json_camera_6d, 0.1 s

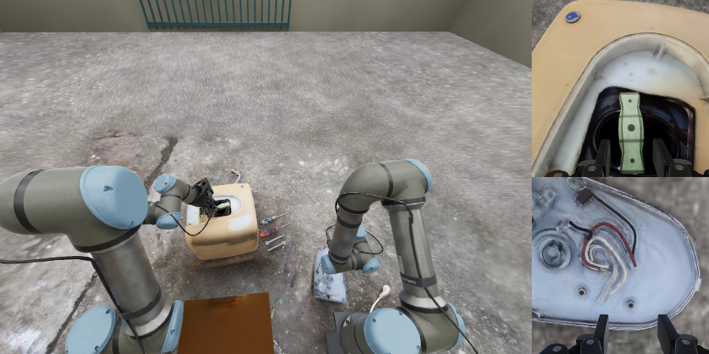R 385 432 1138, -3 66 75, -12 -75 65, 46. L -236 143 1031, 47 38 80, 43 69 -58, 40. Camera 1191, 3 -66 -75
{"right": {"position": [0.385, 0.432, 1.138], "rotation": [-0.992, 0.073, -0.103, -0.123, -0.752, 0.648], "gripper": 0.046}, "left": {"position": [-0.236, 0.143, 1.031], "rotation": [0.771, -0.617, -0.159, 0.430, 0.688, -0.585], "gripper": 0.040}}

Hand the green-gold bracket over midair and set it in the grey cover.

{"right": {"position": [0.385, 0.432, 1.137], "rotation": [-0.992, 0.074, -0.105, -0.125, -0.751, 0.648], "gripper": 0.046}, "left": {"position": [-0.236, 0.143, 1.031], "rotation": [0.770, -0.618, -0.158, 0.430, 0.687, -0.585], "gripper": 0.000}}
